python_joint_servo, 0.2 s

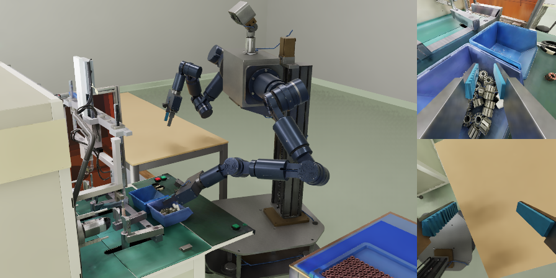R joints 120 -68 60 134 34 -128 -129, 379 -423 120, 30 2 -95, -1 -100 -2, 92. L joints -69 -41 117 -127 -2 29 -31, 526 378 64, 71 -41 -56, -50 -87 0, 23. Torso joints 491. Base. Camera 794 2011 917, -24 -91 -34, -97 26 0
right.servo_j([2.098, -1.184, 1.056, 2.336, 0.597, -2.241, -2.257])
right.gripper.move(0.092)
left.servo_j([-1.198, -0.708, 2.048, -2.214, -0.038, 0.501, -0.548])
left.gripper.move(0.023)
torso.move(0.491)
base.move(0.000, 0.000, 0.000)

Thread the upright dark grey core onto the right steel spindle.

left.servo_j([-1.196, -0.709, 2.048, -2.211, -0.035, 0.496, -0.548])
left.gripper.move(0.022)
